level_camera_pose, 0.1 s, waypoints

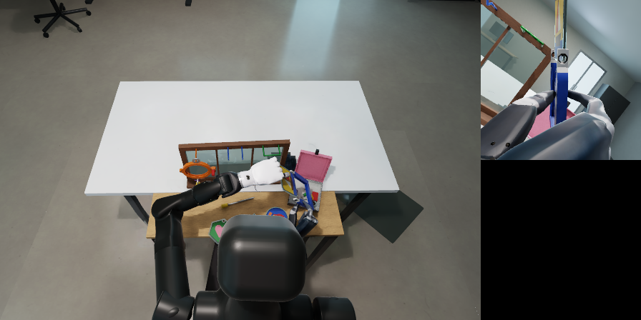R 244 982 470, -7 -32 95, 78 -60 -15, 13, tips 1 94 166, 1 131 180, -12 97 120, -32 101 120, -51 103 118. L 166 872 511, 58 72 38, 77 -63 2, 3, tips -13 116 153, -13 149 158, 5 116 106, 20 117 104, 41 119 104. Camera 1200, 1 83 56, 100 -1 0
R561745368493468595578440485013t500500500i500500500m500500500r500500500l500500500 L542718378558572538577437502003t500500500i500500500m500500500r500500500l500500500

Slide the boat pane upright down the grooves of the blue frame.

R561745368493468595578440485000t500499500i500499500 L542719377558572538578437502000
